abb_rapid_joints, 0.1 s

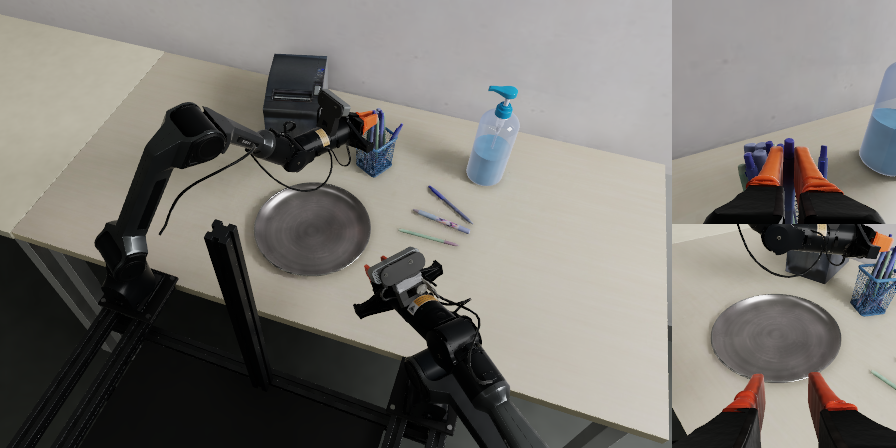R joints 38 15 -7 7 22 -9, 121 -160 185, 61 70 -37, 77 -64 7, 30. L joints -32 127 -73 0 -43 -6, 511 -15 156, 85 -52 -10, -52 -85 7, 8. Camera -398 -278 1019, 56 21 -80, 36 -93 0
T_ROB_R: MoveAbsJ [37.5,14.6,-6.6,7.3,21.8,-8.7], vmax, fine, tool0;
T_ROB_R: g_MoveTo 29.5;
T_ROB_L: MoveAbsJ [-32.3,127.5,-73.4,-0.2,-42.9,-6.2], vmax, fine, tool0;
T_ROB_L: g_MoveTo 7.7;

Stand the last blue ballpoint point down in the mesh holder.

T_ROB_R: g_MoveTo 30.3;
T_ROB_L: MoveAbsJ [-32.7,127.5,-73.5,-0.3,-42.9,-6.1], vmax, fine, tool0;
T_ROB_L: g_MoveTo 5.9;
